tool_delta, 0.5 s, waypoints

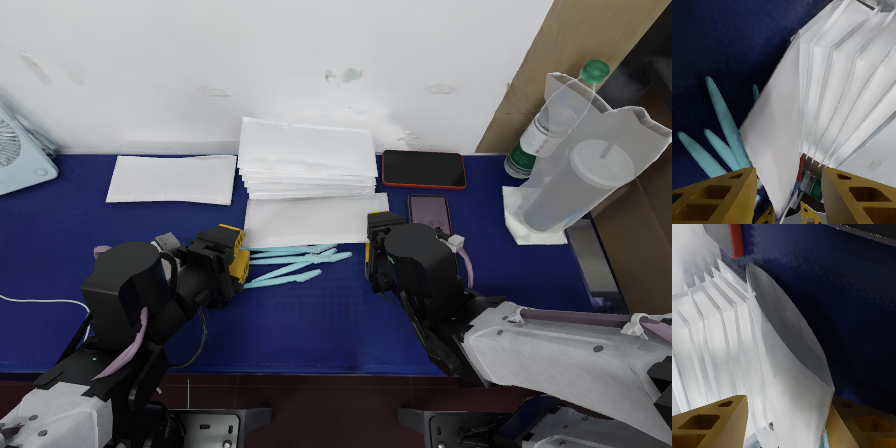R 64 499 240, -28 53 80, 0 83 -55, 38. L -147 475 205, 39 47 79, 1 -86 51, 32. Camera 539, 0 89 46, 100 0 0

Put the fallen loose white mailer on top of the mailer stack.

R501507504480513501501 L500500500500500500501
